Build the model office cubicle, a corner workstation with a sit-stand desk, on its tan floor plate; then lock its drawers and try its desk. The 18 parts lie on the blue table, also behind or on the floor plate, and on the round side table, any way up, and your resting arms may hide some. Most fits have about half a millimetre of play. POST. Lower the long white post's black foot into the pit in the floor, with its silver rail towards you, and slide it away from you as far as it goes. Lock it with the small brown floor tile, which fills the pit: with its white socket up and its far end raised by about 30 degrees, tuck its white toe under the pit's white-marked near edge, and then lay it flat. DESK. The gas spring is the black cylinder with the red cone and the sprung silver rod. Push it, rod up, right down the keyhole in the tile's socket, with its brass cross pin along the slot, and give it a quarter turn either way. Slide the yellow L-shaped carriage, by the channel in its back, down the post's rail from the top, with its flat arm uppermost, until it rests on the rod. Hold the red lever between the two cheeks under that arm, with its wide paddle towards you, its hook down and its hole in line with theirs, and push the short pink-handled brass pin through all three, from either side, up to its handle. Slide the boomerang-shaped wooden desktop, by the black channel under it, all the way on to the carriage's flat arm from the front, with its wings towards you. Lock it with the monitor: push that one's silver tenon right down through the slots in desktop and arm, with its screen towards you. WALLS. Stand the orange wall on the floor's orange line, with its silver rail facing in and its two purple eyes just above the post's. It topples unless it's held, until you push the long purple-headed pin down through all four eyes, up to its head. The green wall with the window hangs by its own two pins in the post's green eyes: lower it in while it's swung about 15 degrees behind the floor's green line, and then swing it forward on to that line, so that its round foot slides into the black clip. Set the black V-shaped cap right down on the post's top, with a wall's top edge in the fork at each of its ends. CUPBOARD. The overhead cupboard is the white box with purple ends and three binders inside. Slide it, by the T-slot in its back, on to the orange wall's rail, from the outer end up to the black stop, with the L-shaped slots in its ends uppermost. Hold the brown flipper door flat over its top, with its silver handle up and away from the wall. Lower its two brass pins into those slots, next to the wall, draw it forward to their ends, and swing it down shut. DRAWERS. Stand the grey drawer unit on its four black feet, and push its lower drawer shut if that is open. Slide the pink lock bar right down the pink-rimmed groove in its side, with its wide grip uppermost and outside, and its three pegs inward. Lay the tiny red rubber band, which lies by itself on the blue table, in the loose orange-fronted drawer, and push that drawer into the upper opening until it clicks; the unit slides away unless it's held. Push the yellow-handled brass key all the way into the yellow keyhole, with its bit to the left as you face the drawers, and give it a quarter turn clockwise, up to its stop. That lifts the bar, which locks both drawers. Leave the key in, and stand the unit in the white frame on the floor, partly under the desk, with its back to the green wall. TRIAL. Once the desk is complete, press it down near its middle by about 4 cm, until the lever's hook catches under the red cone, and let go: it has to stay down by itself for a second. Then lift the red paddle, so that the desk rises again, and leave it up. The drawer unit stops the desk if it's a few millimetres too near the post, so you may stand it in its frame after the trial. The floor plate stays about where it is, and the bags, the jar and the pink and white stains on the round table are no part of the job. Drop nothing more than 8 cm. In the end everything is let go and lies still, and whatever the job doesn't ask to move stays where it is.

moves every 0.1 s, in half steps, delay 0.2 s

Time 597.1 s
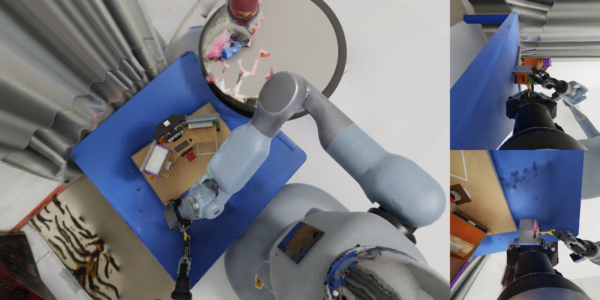C581 R454813239455587480541500409064e540707317 L469813225509500600502400499005e462725130

Le506504495
hold
hold
L500500504
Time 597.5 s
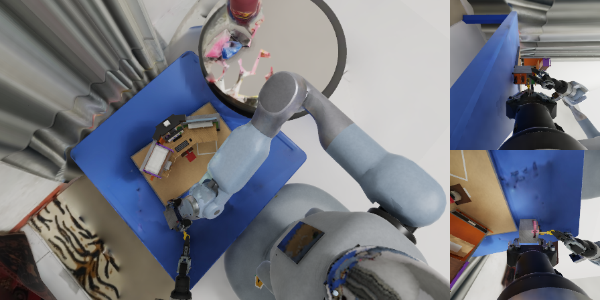C581 R454813239455587480541500409064e540707317 L469813226509499600502400499005e462726129

L499502507
L499500512
L496498515
L495498513
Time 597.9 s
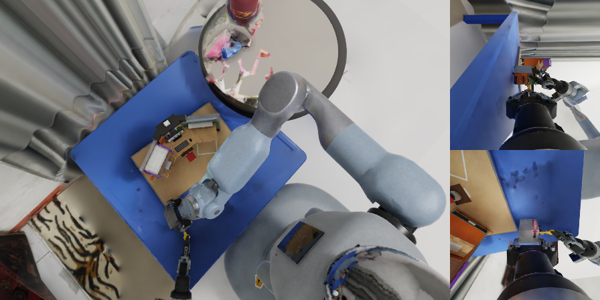C581 R454813239455587480541500409064e540707317 L469813226509500600502400499005e462726129

L493498514e509508496
L494500516e511508495
L494500511
L498500505
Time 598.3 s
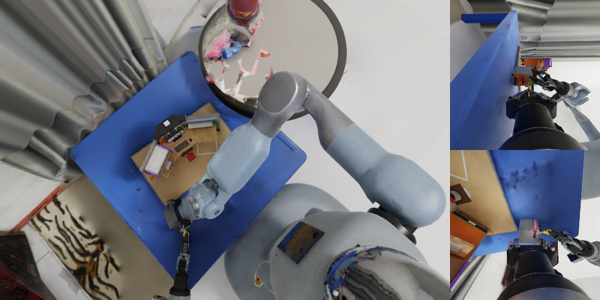C581 R454813239455587480541500409064e540707317 L468813229510500600502400499005e463726129

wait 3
L497500508
L494500511
L493500514
L493500514
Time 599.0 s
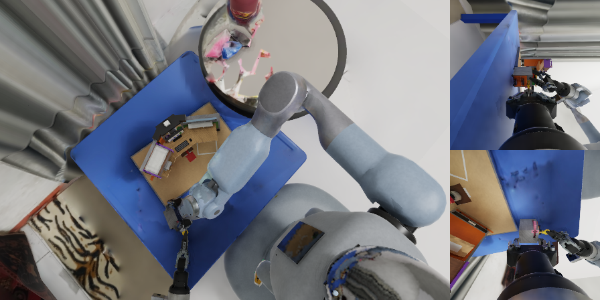C581 R454813239455587480541500409064e540707317 L467813230509499600502400499005e463727129

L493500514
L493500514
L495500509e508506494
L498500505e509504491
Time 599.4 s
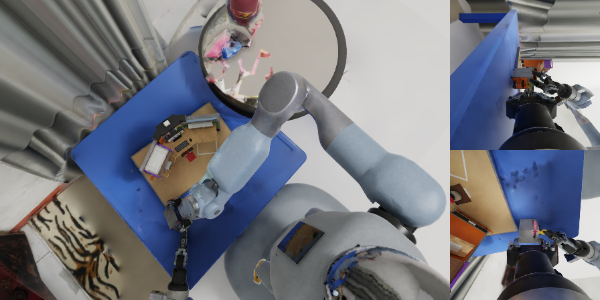C581 R454813239455587480541500409064e540707317 L466813233510499600502400499005e463728130

hold
hold
hold
hold
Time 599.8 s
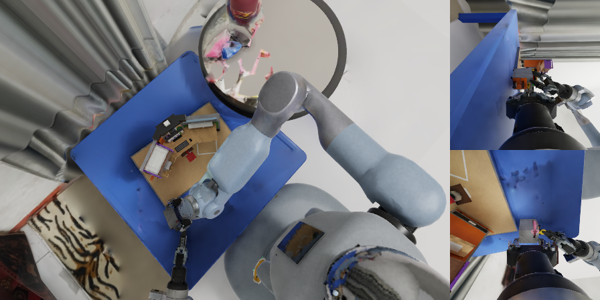C581 R454813240455587480541500409064e540707317 L466813233510499600502400499005e464728129

L499500503492500512497
L498502501487500528497
L500500500485500533497
L500500500484500532497
L500500500486500531497
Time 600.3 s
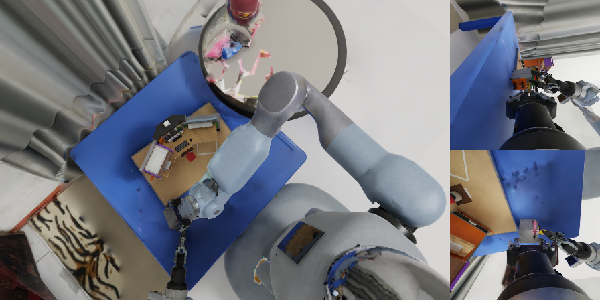C581 R454813240455587480541501409064e540707317 L466813233509505599512401504005e463725127

L500500500486500531497
L500500500484500532497
L500500500484498532497e502470479
L500500500486498531497e504474480
